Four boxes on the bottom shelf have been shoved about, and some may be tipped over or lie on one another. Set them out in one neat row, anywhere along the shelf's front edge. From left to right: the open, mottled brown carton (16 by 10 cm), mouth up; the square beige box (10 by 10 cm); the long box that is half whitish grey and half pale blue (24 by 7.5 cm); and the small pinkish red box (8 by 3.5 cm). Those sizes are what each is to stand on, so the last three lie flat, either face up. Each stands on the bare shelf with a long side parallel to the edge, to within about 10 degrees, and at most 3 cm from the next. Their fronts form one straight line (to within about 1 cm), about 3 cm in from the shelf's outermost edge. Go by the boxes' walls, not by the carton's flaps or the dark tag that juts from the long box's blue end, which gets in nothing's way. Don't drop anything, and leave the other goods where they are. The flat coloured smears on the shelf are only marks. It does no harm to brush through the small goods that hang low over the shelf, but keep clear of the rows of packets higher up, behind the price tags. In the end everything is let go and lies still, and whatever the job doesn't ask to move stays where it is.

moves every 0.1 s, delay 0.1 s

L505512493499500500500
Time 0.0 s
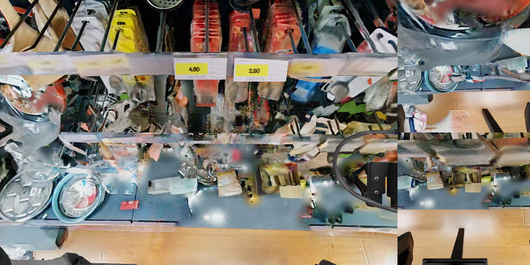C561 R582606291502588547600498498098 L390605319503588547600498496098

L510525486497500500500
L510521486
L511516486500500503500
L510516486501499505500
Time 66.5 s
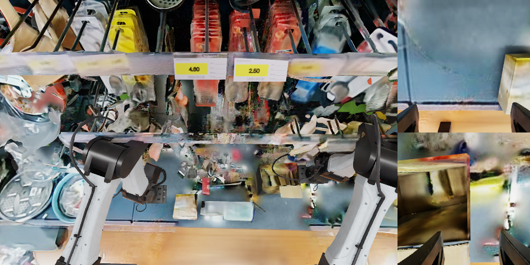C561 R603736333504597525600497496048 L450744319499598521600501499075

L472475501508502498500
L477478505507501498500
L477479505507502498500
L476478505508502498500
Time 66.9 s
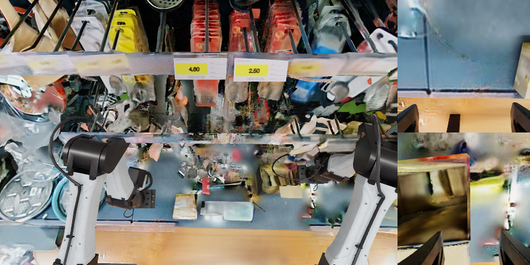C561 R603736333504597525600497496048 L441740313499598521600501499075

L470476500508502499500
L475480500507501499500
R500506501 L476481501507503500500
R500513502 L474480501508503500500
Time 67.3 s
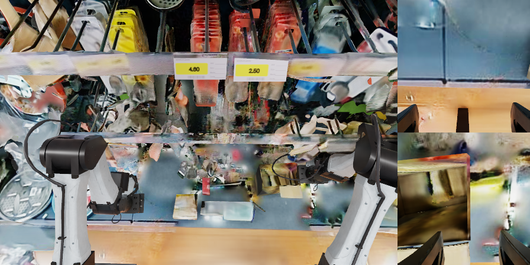C561 R603736333504597525600497496048 L431736308500598521600500500075

R500519504 L468477500508503500500
R500519503 L474480501507502500500
R501518504 L474481499506504500500
R501517506 L473481498507505500500
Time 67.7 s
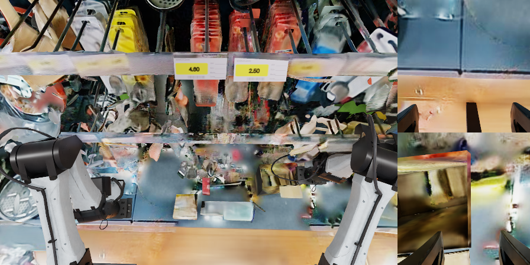C561 R603740333504597524600497496048 L422732304499598522600500501075

R502520509 L467479493506504500500
R501517506 L473482496506503501500
R500517505 L476483497505505501500
R500515504 L479485495504506501500
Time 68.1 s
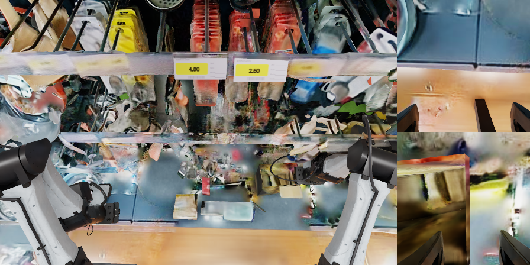C561 R604745335504597525600497496048 L412728299499597524600501502075

R500515506 L478485491503504500500
R499514505 L480487490502503500500
R499513504 L486489493502504500500
R499510503 L492491497502504499500
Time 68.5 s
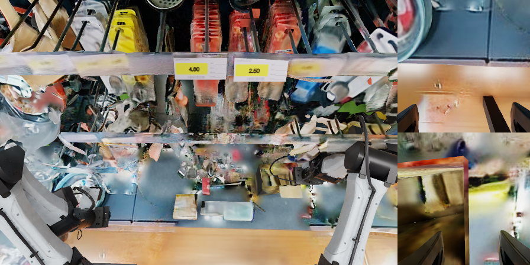C561 R604748336504597525600497496048 L405726296498597524600502501075

R499511503 L496495497502504499500
R498512503 L497497497502503498500
R498514504 L496499497
R498514503 L497501496501501498500
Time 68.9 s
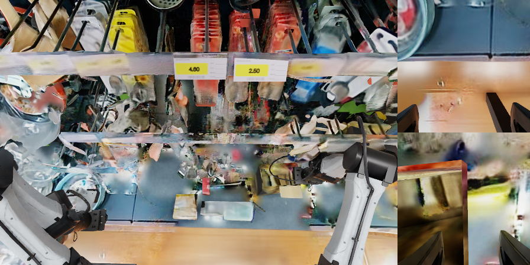C561 R604750337504597525600497496048 L403725294499597524600501498075

R498513503 L498502495
R498513503 L500504493
R498511503 L500503495
R498509502
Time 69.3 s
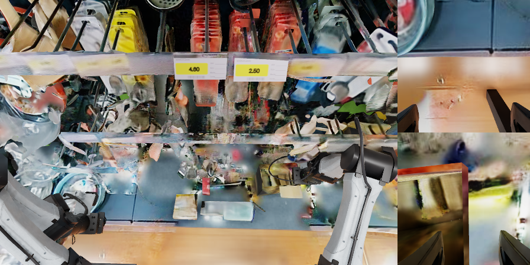C561 R604752337504597525600497496048 L402726291501598522600500498075

R498507501 L499498503
R498506501 L498497505503500499500
R498506501 L498497505503499499500
R499505500 L498497504
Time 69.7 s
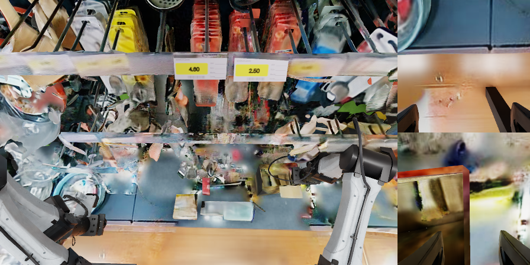C561 R604753338504597525600497496048 L403727290501598522600499497075

R499503499 L499497503
L499497503
L500497503
L500497503
L500497503
L500497503
L500497503
L500497503
L500497503
L500497503
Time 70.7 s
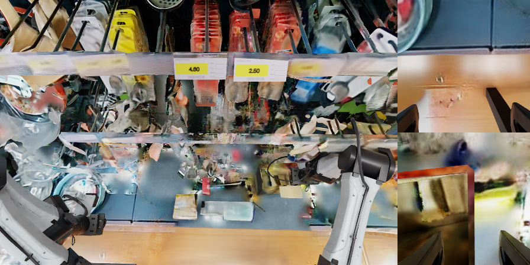C561 R604754338504597525600497496048 L402727290501598522600500497075

R501500500500501500460 L500497503
R501500500500500500460 L500497502
R501500500500500500474 L499498502
R501500500500500500495 L498498503
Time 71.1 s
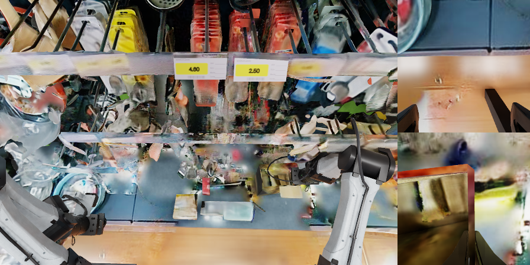C561 R604754338504597525600497495004 L403727291502597523600498497075

L497498503
L498498503
L498498502
R503488511503500500498 L498498502
R507476523507500498498 L498498502
R505462521507500499498 L498498502
R502448519506500499498 L498498503
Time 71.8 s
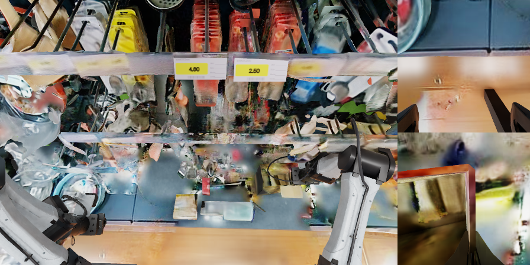C561 R604754338505597525600496495003 L403727291503597523600498498075

R484439514506500499498 L498498503
R465439510505501500498 L498498503
R455451505504501500498 L498498502
R455462502503502501498 L498498502
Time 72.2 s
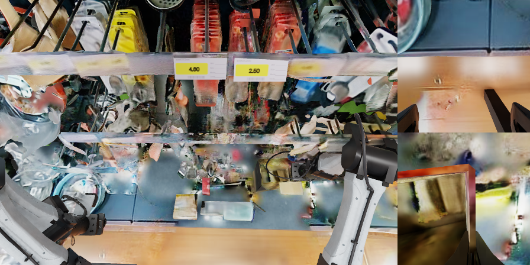C561 R598741338505596527600496496003 L403727291503597523600498498075

R463468501504504501498 L498498502
R479471505505505500498 L499499502
R479471508506505499498 L499499502
R475470510506505499498 L499499501
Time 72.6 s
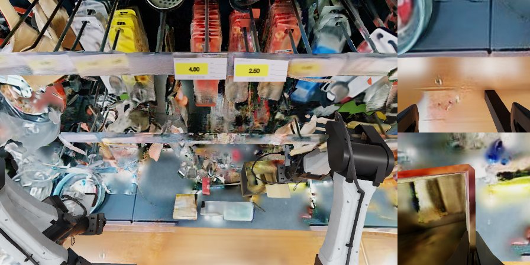C561 R584736334503597524600497497003 L402727291502597524600498498075

R466468508506504500498
R471472509506503500498 L499499502
R472475507506504501498 L499499502
R470478505505505501498 L499499502
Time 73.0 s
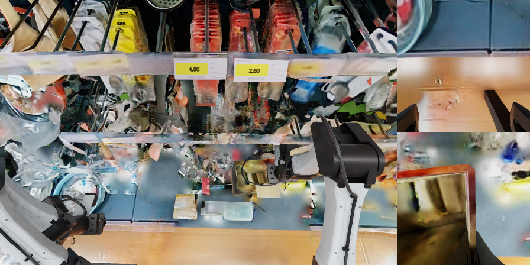C561 R573731333503597526600497498003 L402727291502597524600498498075

R465477503504505501498
R470478506505504501498
R469480506505504501498
R468482503504505501498
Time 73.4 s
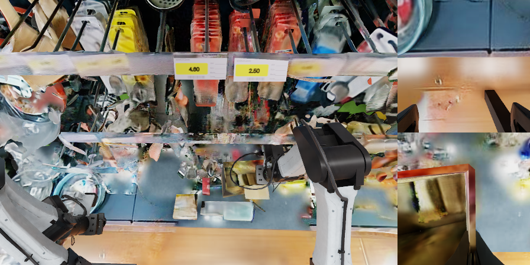C561 R561729331503597526600498497003 L402727291502597524600498498075

R464484501504505500498
R469484502504504501498
R469486501503505501498
R469487501503506501498
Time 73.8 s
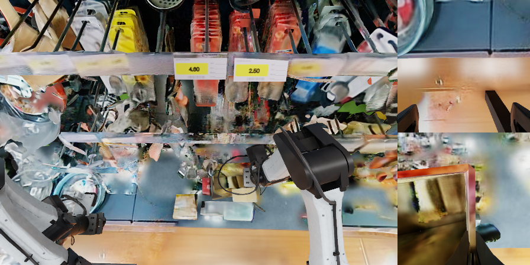C561 R550729328503597525600498497003 L402726291502597524600499498075

R464489500503506500498
R468489503503504500498
R467490503503504500498
R468493500502506500498
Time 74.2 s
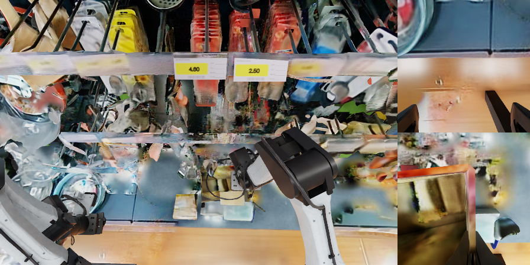C561 R539728326503597525600498497003 L402726291502597524600499498075

R465495497501506499498
R472497497501505499498
R471498495500504499498
R472498495500505499498
